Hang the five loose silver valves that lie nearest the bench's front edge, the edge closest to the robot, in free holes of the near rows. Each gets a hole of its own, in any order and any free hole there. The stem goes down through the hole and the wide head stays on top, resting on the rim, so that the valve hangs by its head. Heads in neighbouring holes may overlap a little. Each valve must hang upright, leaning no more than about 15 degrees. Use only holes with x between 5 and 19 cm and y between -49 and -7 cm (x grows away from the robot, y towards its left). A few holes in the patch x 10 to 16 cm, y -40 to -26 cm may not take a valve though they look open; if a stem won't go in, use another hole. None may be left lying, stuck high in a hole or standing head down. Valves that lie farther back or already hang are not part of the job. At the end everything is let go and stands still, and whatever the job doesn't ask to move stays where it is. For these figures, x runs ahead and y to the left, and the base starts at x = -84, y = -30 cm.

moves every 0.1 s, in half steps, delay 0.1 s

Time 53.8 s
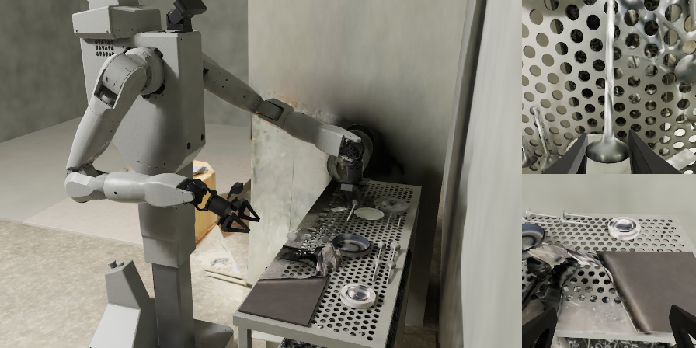C520 R493674597587539470467500406089e345660653 L589692678508600495413510549032e509625757 E500552

L505464488520520479490
L506470492521520481490
L505472490519520481490
L506474485519522481490
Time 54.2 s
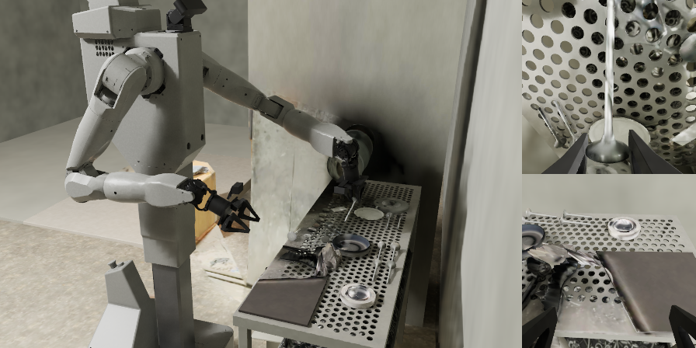C520 R493674597587539470467500406089e345660653 L589688676523597508423513563032e511622756 E500552

L503476482521522481490
L503478482521522481490
L499478477519522479490
L500478479519522479490
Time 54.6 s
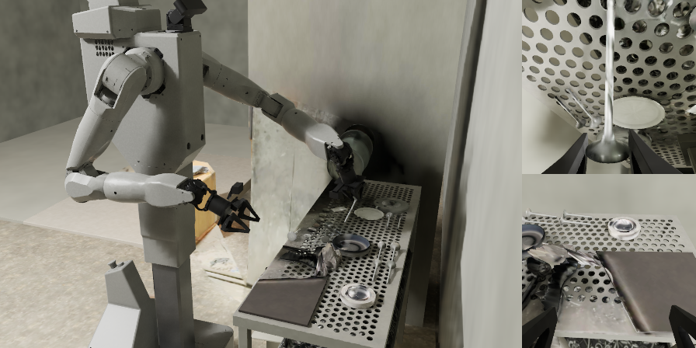C520 R493674597587539470467500406089e345660653 L590686673541589520438511578032e513620754 E500552

L500480481519522481490
L500482481520522483490
L500482481519522481490
L497486478521522481490
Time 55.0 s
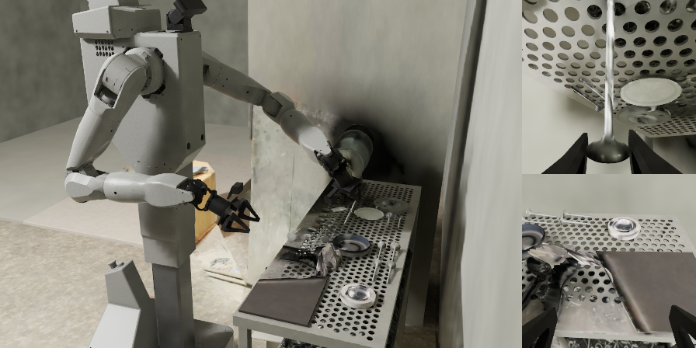C520 R493674597587539470467500406089e345660653 L589685670556579525452506588032e514618752 E500552

L497490478521522481490
L494498483511514488490
L494502487503506495490
L496506495
